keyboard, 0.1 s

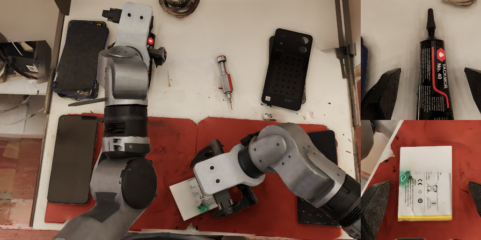R 42 650 80, -59 77 -25, -38 1 92, 81. L -68 646 345, 13 78 61, 98 0 -21, 66. Camera 676, 0 95 30, 100 0 0

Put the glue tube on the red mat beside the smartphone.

R> f1 L> d1 f1
